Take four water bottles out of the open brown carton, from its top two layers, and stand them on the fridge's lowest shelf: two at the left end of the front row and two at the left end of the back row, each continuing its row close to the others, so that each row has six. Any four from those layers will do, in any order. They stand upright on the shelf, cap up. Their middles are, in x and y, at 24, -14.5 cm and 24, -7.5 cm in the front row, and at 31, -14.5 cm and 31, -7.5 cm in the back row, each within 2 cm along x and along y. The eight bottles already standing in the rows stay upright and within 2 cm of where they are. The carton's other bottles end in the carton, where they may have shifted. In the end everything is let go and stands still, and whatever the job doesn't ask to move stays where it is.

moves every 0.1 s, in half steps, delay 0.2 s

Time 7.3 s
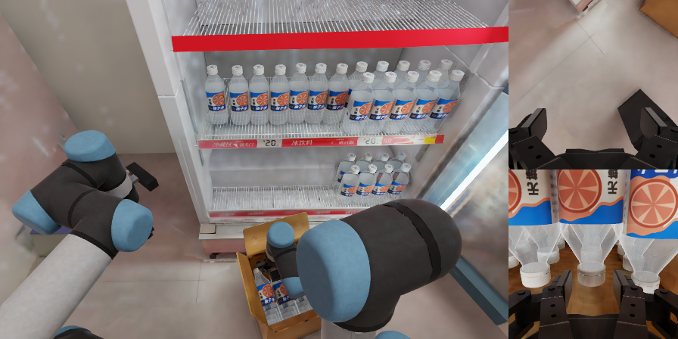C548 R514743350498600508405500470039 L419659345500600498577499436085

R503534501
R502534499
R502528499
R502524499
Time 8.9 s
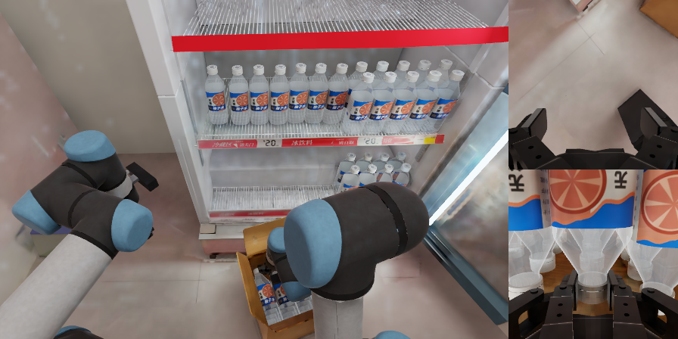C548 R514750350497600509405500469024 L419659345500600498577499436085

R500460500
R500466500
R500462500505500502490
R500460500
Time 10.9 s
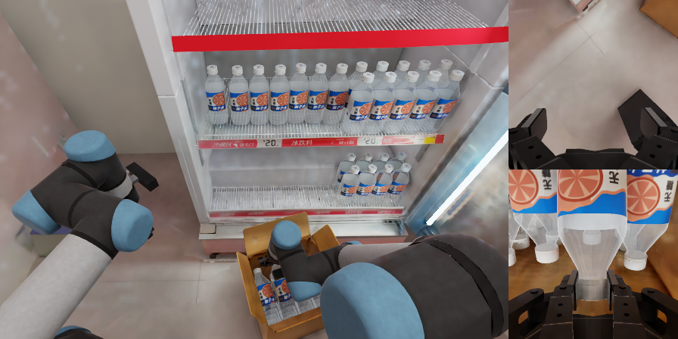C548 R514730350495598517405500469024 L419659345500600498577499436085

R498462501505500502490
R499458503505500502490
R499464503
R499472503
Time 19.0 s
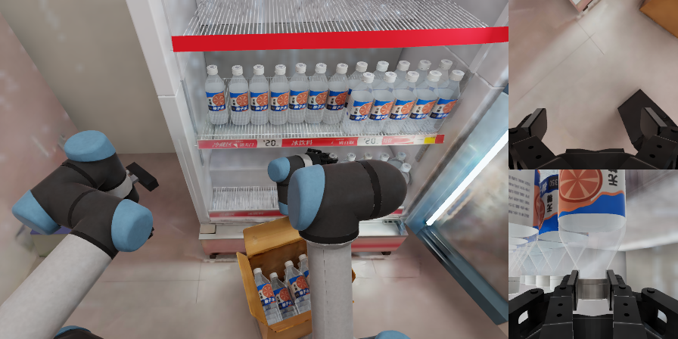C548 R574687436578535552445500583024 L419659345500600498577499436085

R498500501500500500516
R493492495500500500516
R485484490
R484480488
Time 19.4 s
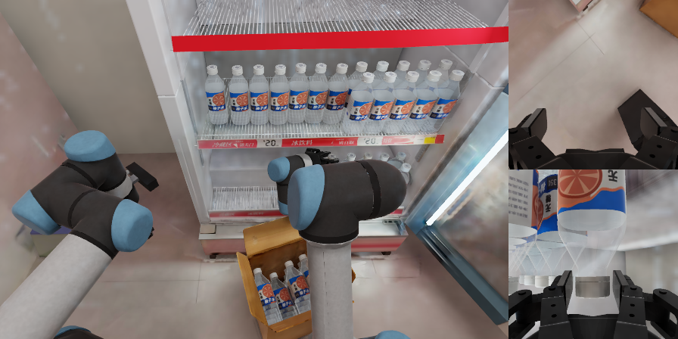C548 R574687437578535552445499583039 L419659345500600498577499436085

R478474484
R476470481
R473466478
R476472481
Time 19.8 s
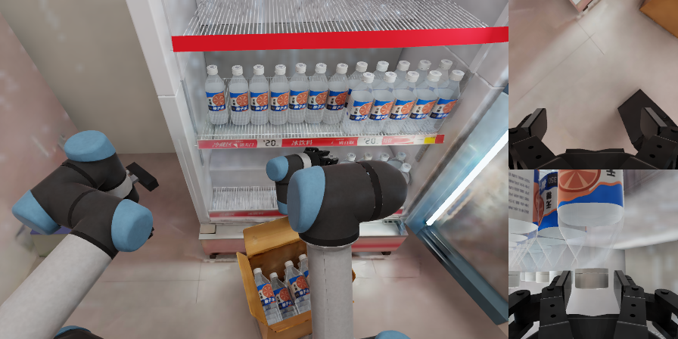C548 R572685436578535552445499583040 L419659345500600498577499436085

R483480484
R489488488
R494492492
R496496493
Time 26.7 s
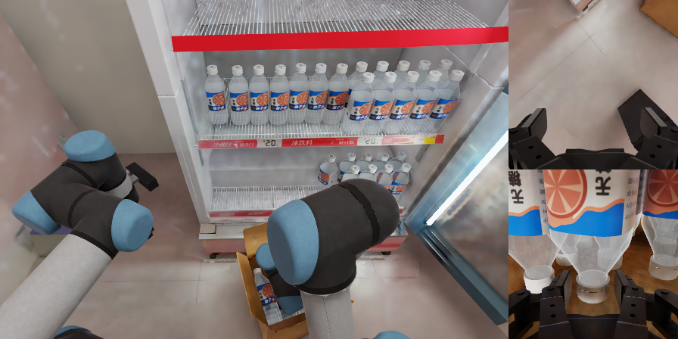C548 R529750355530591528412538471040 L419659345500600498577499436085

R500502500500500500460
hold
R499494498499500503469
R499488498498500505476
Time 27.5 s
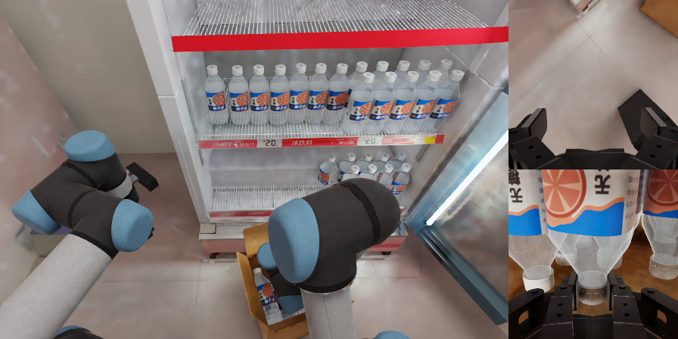C548 R529750356528592527411536471024 L419659345500600498577499436085

R495462496497500515490
R498468496498500513490
R498464496498500513490
R498460496498500513490
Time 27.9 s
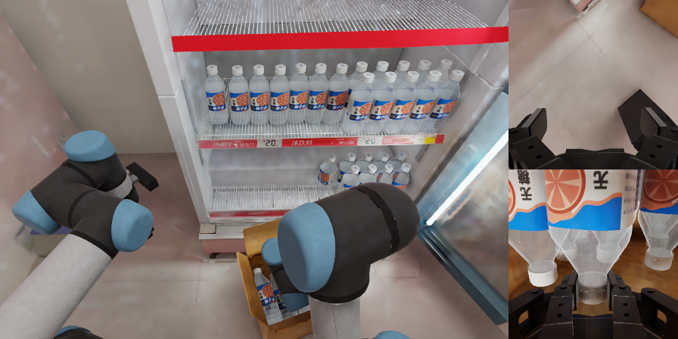C548 R528746355523594526410531470024 L419659345500600498577499436085

R498468496498498510490
R496464497498498513490
R495460496499498514490
R498468496498500513490
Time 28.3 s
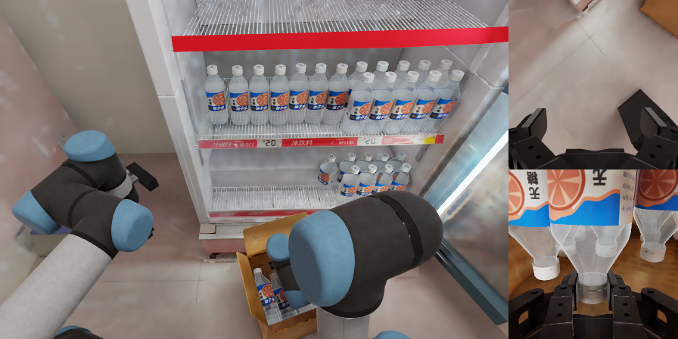C548 R528742355518595525408526470024 L419659345500600498577499436085

R497464495498500513490
R495460496499500514490
R498468496498500510490
R496464497498498513490
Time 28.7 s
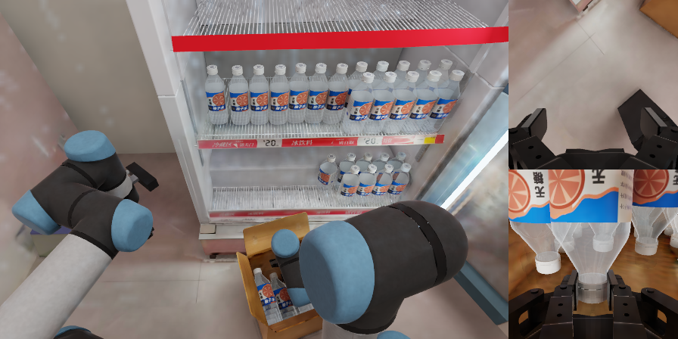C548 R527738355513596524407520470024 L419659345500600498577499436085

R496462497498498513490
R498468496498498513490
R497464495498500513490
R495462496497500515490
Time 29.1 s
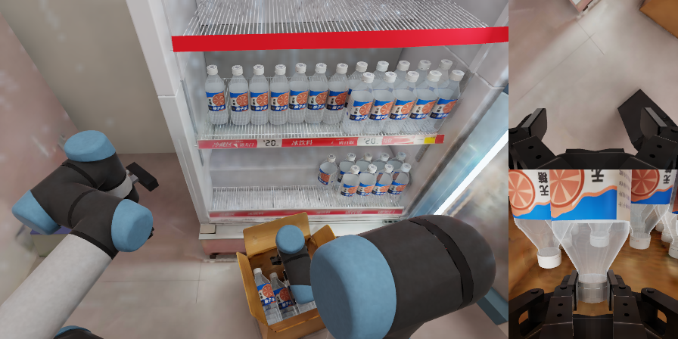C548 R527734355508597523406515470024 L419659345500600498577499436085

R497468495498500513490
R495464496498500513490
R495462496499498514490
R497468495498498510490
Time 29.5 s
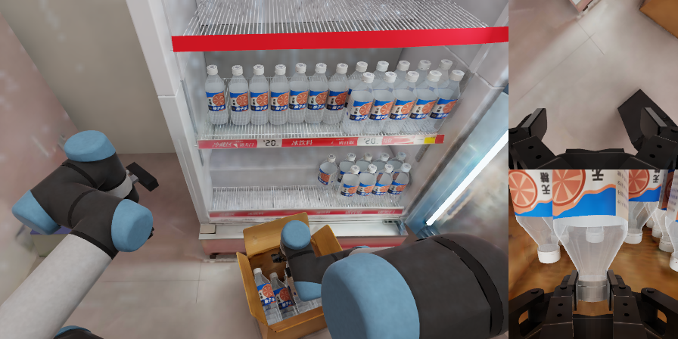C548 R527730355503597522405510469024 L419659345500600498577499436085

R495464496498498513490
R495462496499500514490
R496468497498500513490
R497476499498500510490
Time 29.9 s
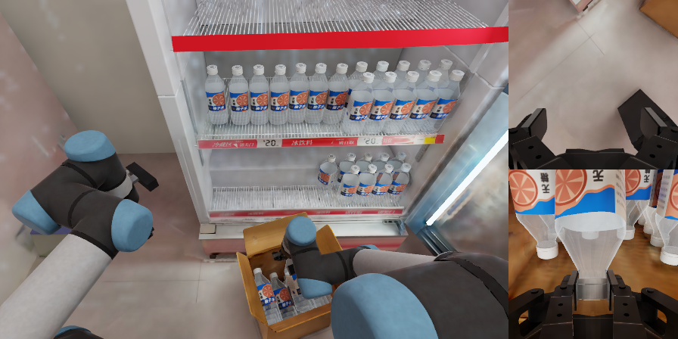C548 R526726354498598521405505469024 L419659345500600498577499436085

R499484498
R498490501
R498492501
R499494503
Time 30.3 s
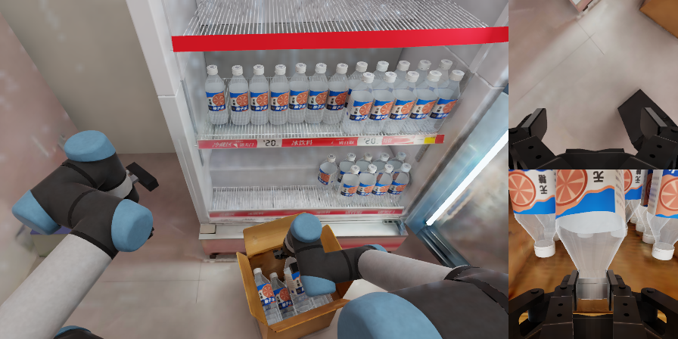C548 R526723354494598520405500469024 L419659345500600498577499436085

R499496503
hold
hold
hold
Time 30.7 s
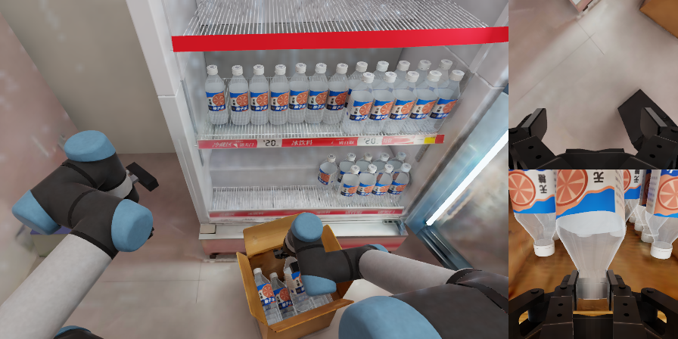C548 R526722354493598520405500469024 L419659345500600498577499436085

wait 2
R494474514508502498490
R479398550529512498490
R457288582556522504490
R460300574552522504490
R443204571571530514490
R454264545555524514490
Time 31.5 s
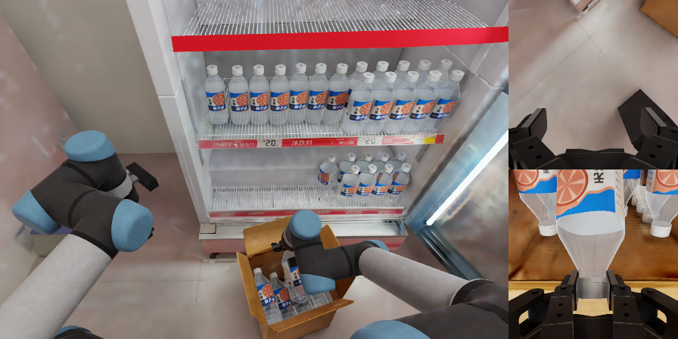C548 R524712359494595530404503473024 L419659345500600498577499436085

R447192524568528525490
R462262509552522520490
R466226487556524529490
R476294481542516523490
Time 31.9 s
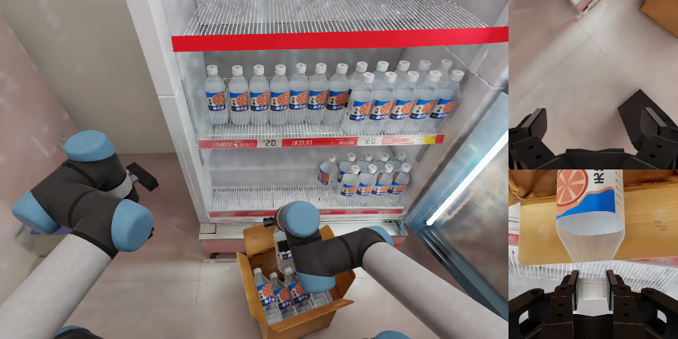C548 R518680367494583555401503484024 L419659345500600498577499436085

R481316474536514521490
R489376479524510515490
R494422485515506510490
R497456490507504505490
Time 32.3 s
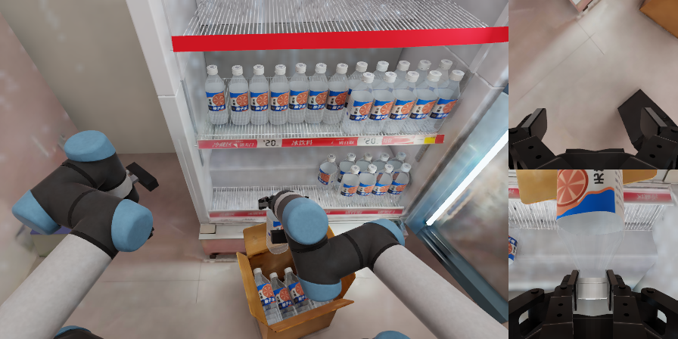C548 R514653365491570571400495492024 L419659345500600498577499436085

R499478494
R498490496
R499496498
hold
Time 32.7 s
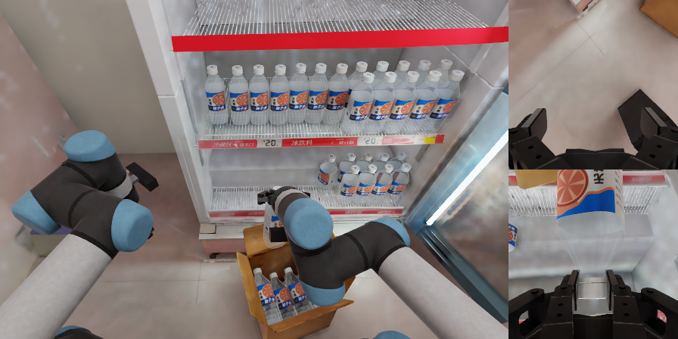C548 R514646364491567574400493494024 L419659345500600498577499436085

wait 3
R502502508
R504502532504504500490
R510506570506508499490
R519512612512514498490
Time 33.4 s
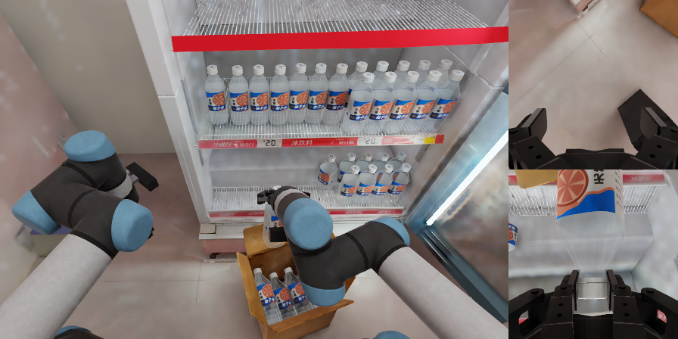C548 R514646364491566574400493494024 L419659345500600498577499436085

R534524657516520496490
R550538691518524495490
R569556719521530493490
R589576734523532492490
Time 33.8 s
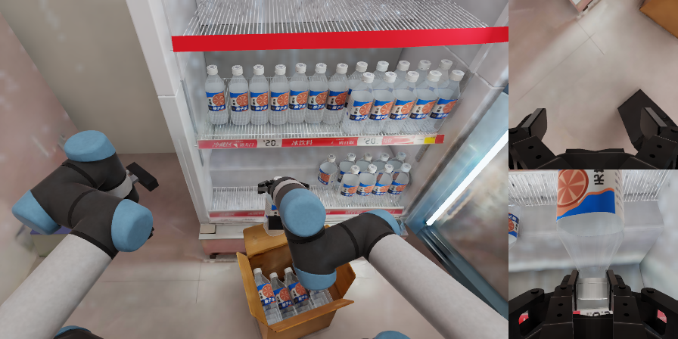C548 R515647375495563577400493499024 L419659345500600498577499436085

R576564681517526493490
R592580680519528492490
R606596673519530492490
R625616674520532491490
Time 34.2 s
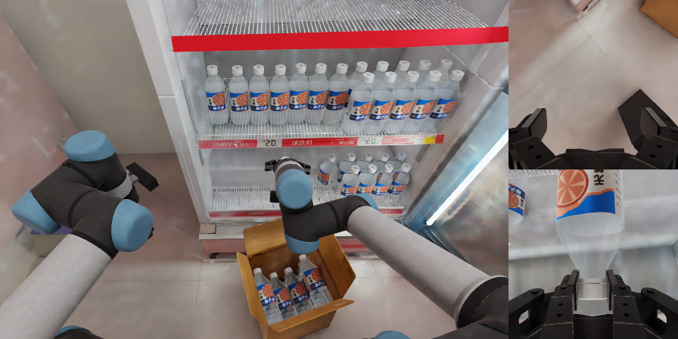C548 R523654401506557582401496510024 L419659345500600498577499436085

R639630666519534490490
R642636646518532491490
R634630619516530492490
R616614590514524492490
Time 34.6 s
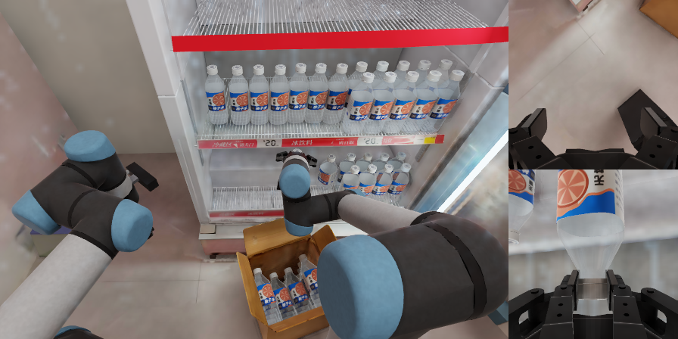C548 R537666422518549585403498523024 L419659345500600498577499436085

R589588561511518494490
R560560536507512496490
R538536520504506498490
R521520509
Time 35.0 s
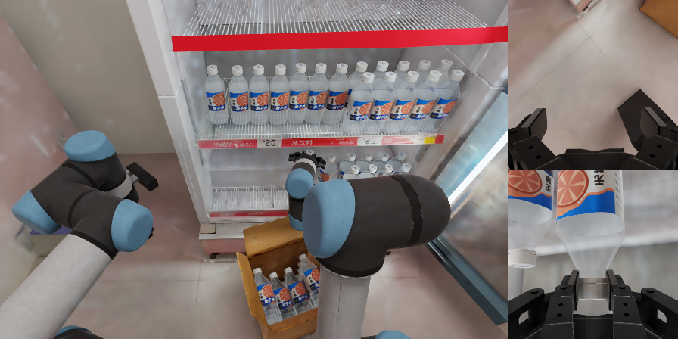C548 R550679434529544585405499533024 L419659345500600498577499436085

R512512505
R508506502
R505506502
R504504500
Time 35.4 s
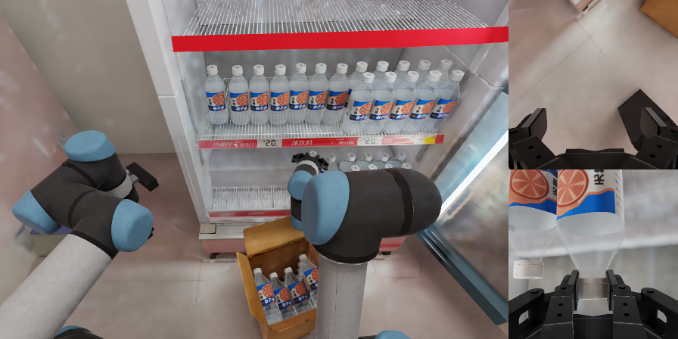C548 R554682435531542585406499534024 L419659345500600498577499436085

hold
hold
hold
hold
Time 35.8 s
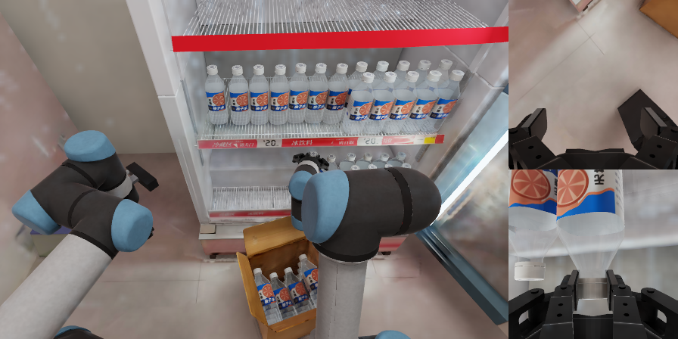C548 R554683436531542585406499534024 L419659345500600498577499436085

hold
R501508502
R506514506
R509518509
R510520510
R509516509
R506514508
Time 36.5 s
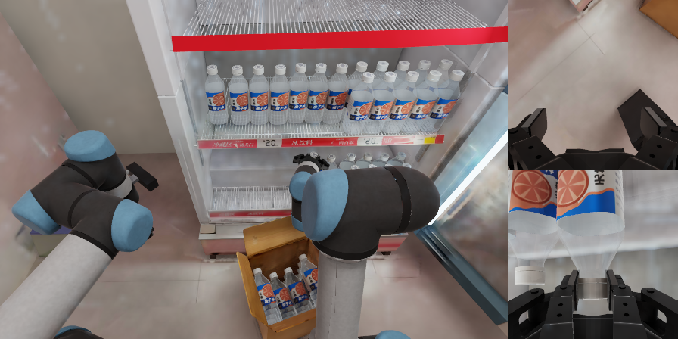C548 R555684436531543585406499534024 L419659345500600498577499436085

R503510505
R502506504
R500504504
hold
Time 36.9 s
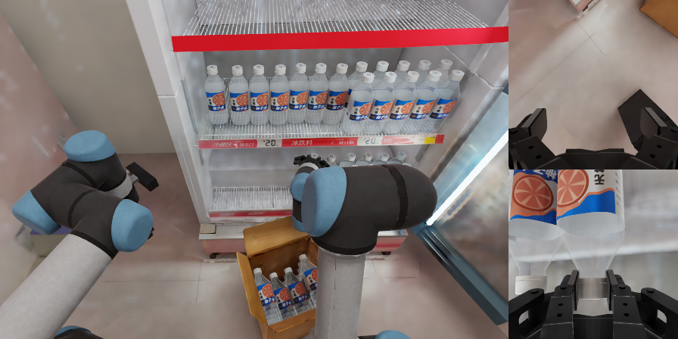C548 R556687437531543585406499534024 L419659345500600498577499436085

R500500504500502500517
R499498503500502500517
R499498503500500500517
R499498503500500500517
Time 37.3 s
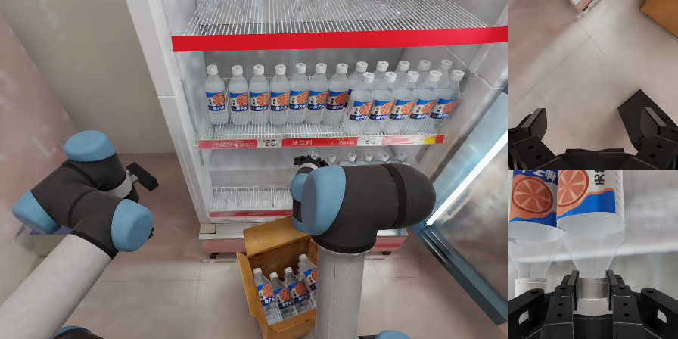C548 R556687437531543585406499535023 L419659345500600498577499436085

R496488493500500500516
R494480485
R492478481
R491472475
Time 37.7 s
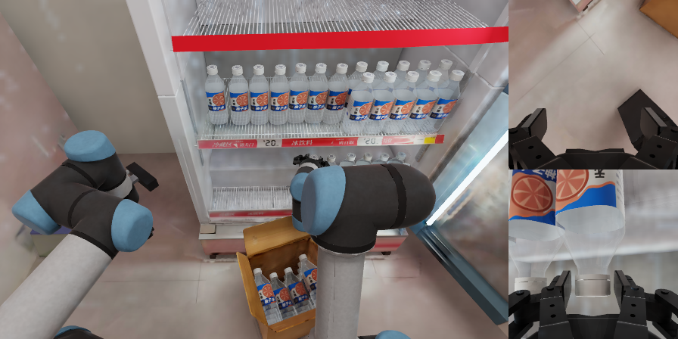C548 R556687437531543585406499535040 L419659345500600498577499436085

R489470472
R488468470
R489472472
R493480479
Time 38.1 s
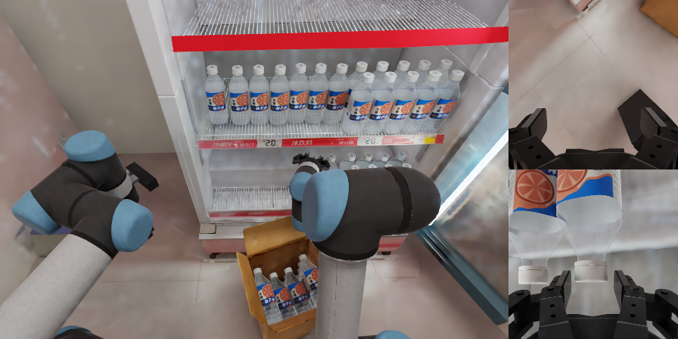C548 R555683435531542585406499535040 L419659345500600498577499436085

R496488484
R497494490
R498498492
R499500494
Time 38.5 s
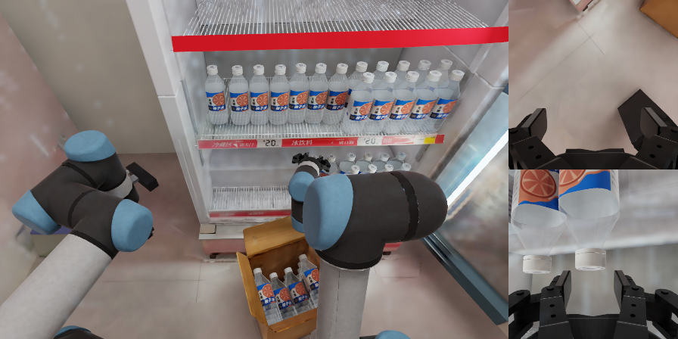C548 R554680433531542585406499535040 L419659345500600498577499436085

R499500494
R500500496
hold
hold
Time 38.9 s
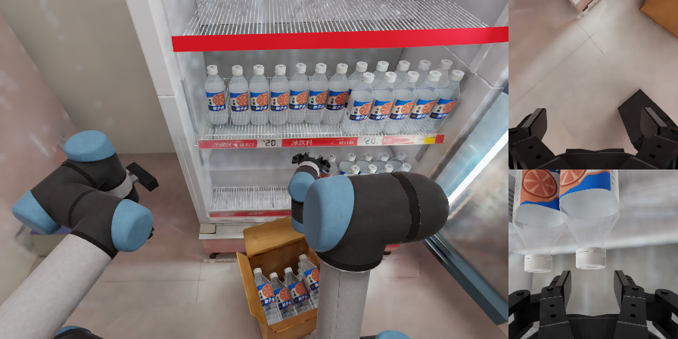C548 R554680432531543585406499535040 L419659345500600498577499436085

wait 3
R490506481496500497500
R465518426486500494500
R438536341470500486500
R422554244456500478500
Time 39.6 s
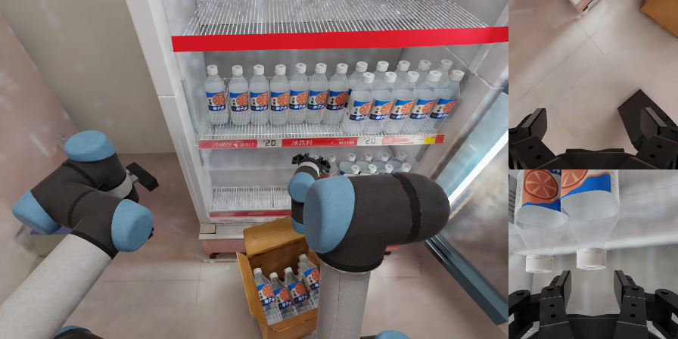C548 R553680431531543585406500535040 L419659345500600498577499436085

R436546274462500480500
R449556214454498470500
R471542284466498475500
R491550237463496465500
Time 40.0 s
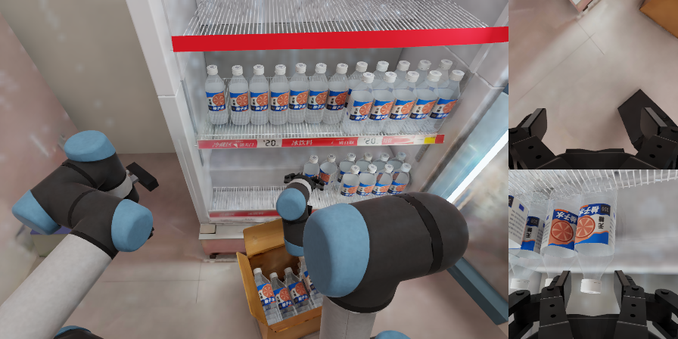C548 R545685408534553578407511534040 L419659345500600498577499436085

R500536300473498471500
R519542268471496463500
R535542268474494460500
R539536298478492464500
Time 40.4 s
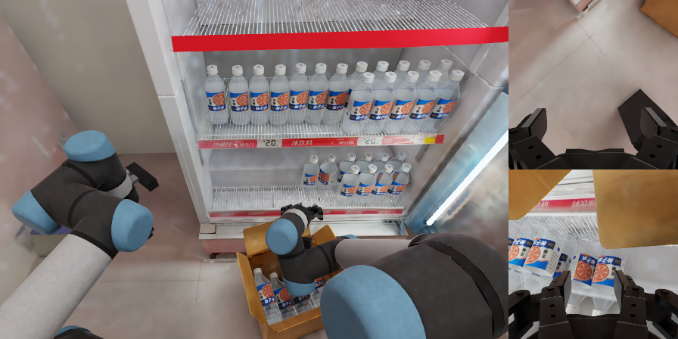C548 R542691379541559570409527530040 L419659345500600498577499436085

R533526353483494473500
R523516408491496482500
R513508452495498491500
R507504476
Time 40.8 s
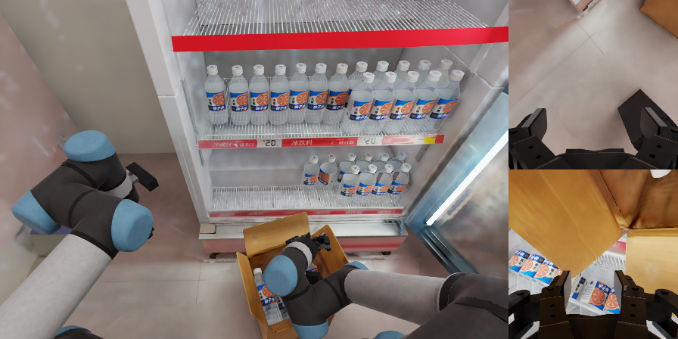C548 R546695355547559565413543525040 L419659345500600498577499436085

R503502489
R502502495
hold
hold
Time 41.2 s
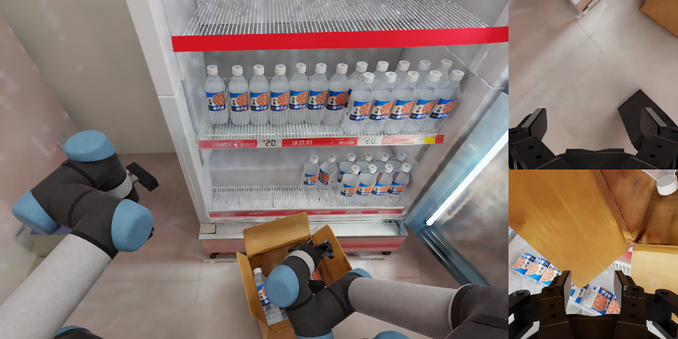C548 R547696351549559565414545524040 L419659345500600498577499436085

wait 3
R497508506496498497500
R489532517487496493500
R476568531472490486500
R463612545457484480500
R455656551441480475500
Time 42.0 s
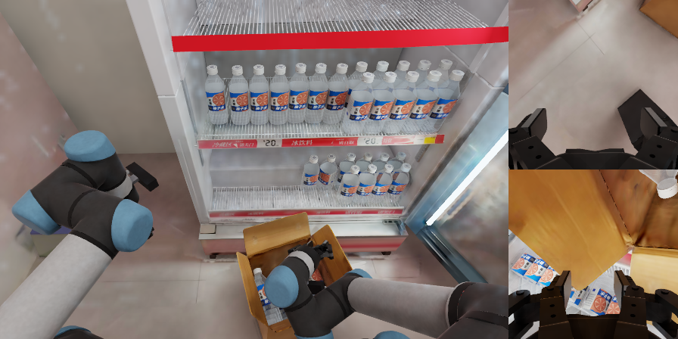C548 R547697351549559564414547522040 L419659345500600498577499436085

R452694551432476471500
R456718541427476469500
R465722528428476471500
R474706514435480476500
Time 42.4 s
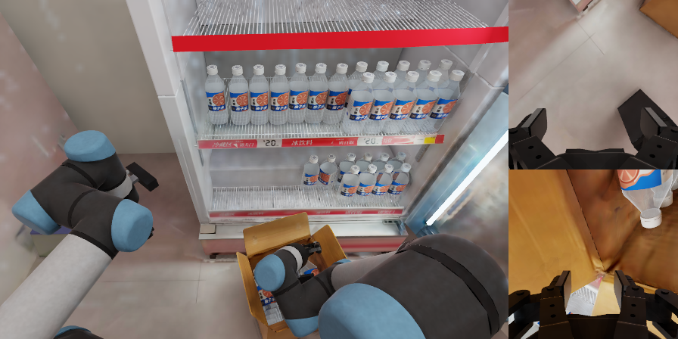C548 R542714356551567554419558504040 L419659345500600498577499436085

R482664505449484482500
R489612501465490489500
R496566500479494495500
R498536501489496497500
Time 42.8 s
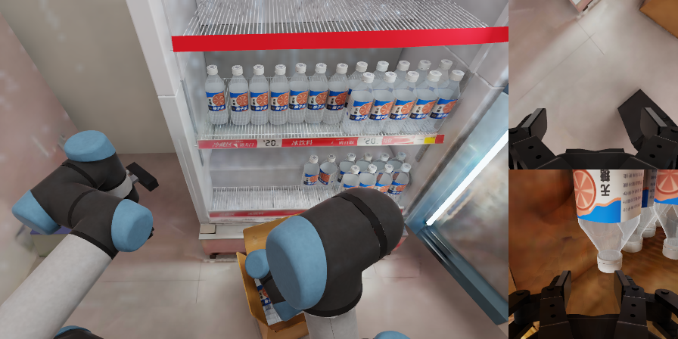C548 R538738359554574540426565481040 L419659345500600498577499436085

R499518503
R499508503
R499504503
hold
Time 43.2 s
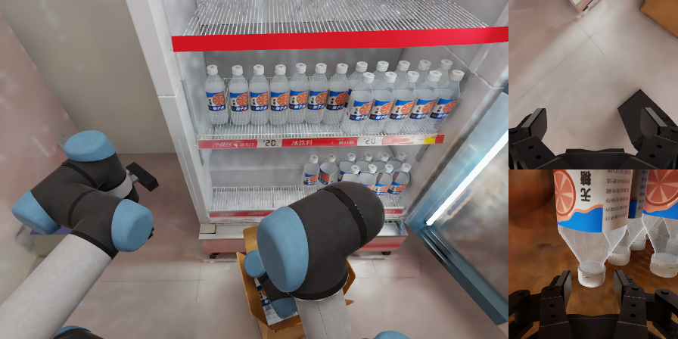C548 R538744358555575536428565475040 L419659345500600498577499436085

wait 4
R506508503
R514514506
R521524509501500497500
R524530512
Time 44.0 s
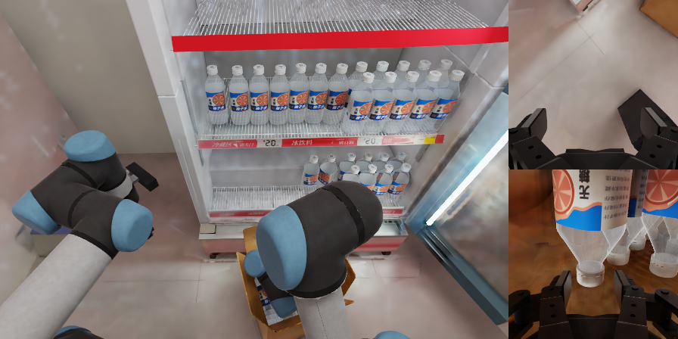C548 R538744359555575536428565475040 L419659345500600498577499436085

R523526508
R522526511502500495500
R522524511
R518520508
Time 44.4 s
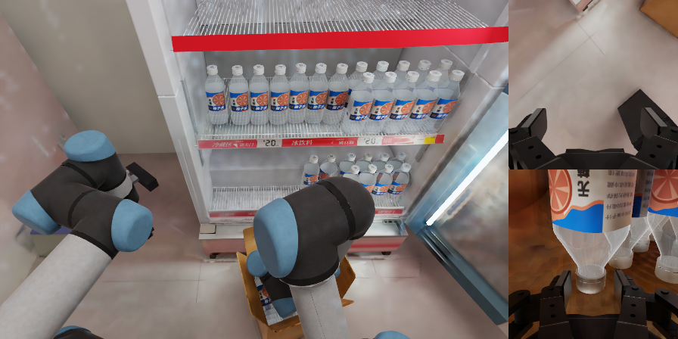C548 R541747361556575536429565475040 L419659345500600498577499436085

R515516508
R512512505
R508508502
R505504502501500497460
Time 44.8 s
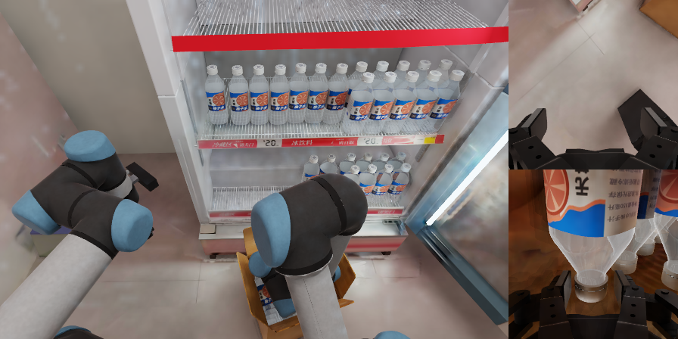C548 R543750362557574537429566475040 L419659345500600498577499436085

R503502501499500498460
R503500501499500498460
hold
R499494498499500503469
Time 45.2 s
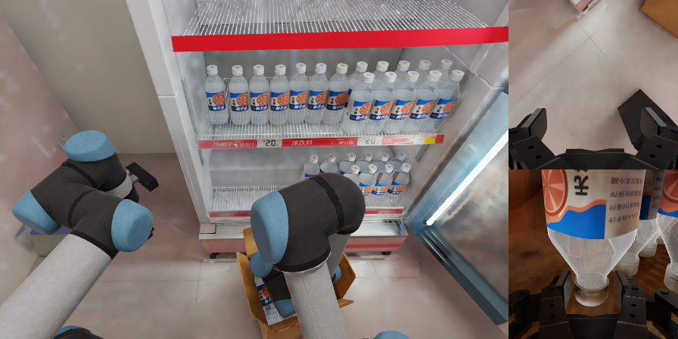C548 R543751362557574537430567475036 L419659345500600498577499436085

R495490496498500505475
R487480493497500511476
R484472491495500516476
R480466488493500522476
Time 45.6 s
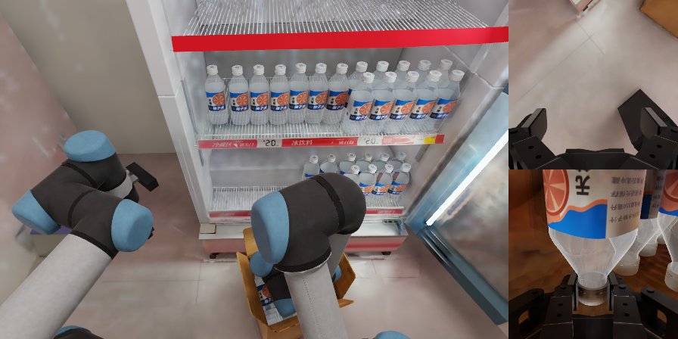C548 R543750362557574536429566475024 L419659345500600498577499436085

R477462487493500522490
R476458485493500524490
R476458485493500524490
R476456485493500524490
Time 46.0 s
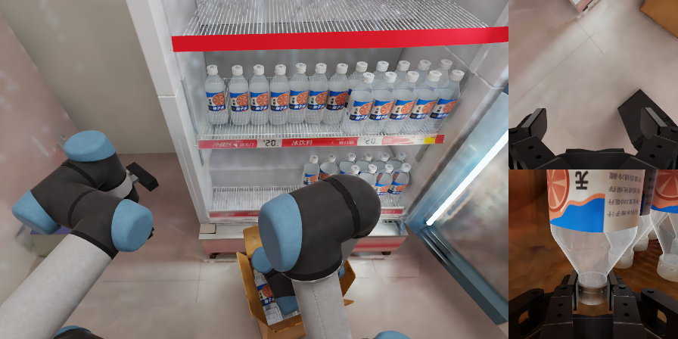C548 R541747361551579535425560474024 L419659345500600498577499436085

R475456486493500524490
R475456486493500524490
R474456485493500524490
R475458484493500524490
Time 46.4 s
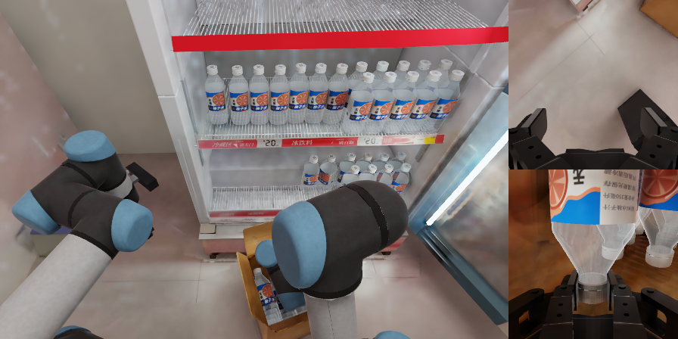C548 R538742360543585532419551472024 L419659345500600498577499436085

R475458484493498524490
R475458484493498524490
R475458484493498524490
R476456485493500524490
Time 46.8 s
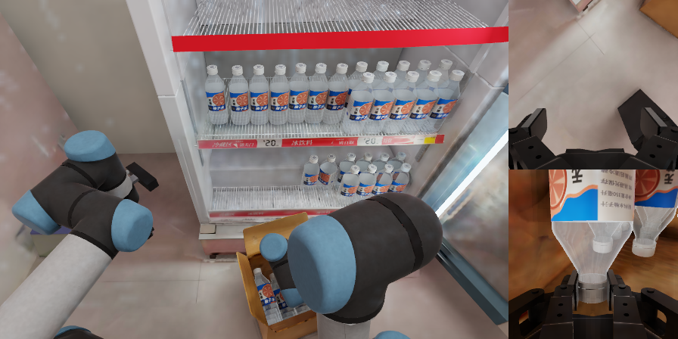C548 R535737358534589529414542470023 L419659345500600498577499436085

R476456485493500524490
R475456486493500524490
R474458485493500524490
R474458485494500526490
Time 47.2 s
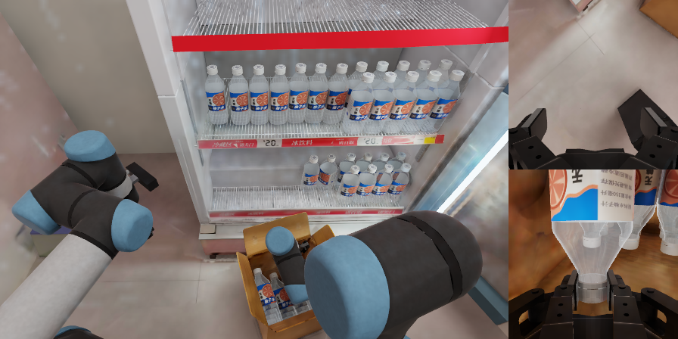C548 R532732357525593527411533469023 L419659345500600498577499436085

R474458485494500526490
R474456485494500526490
R475456484493498524490
R482466487494498519490
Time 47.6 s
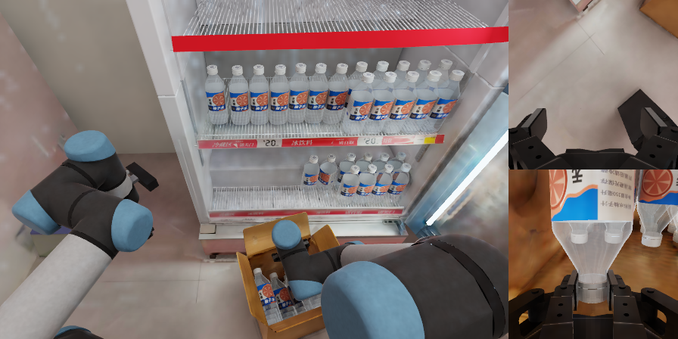C548 R529727356515596524408522468023 L419659345500600498577499436085

R488476490496498514490
R493486495498500508490
R495492496
R496494497
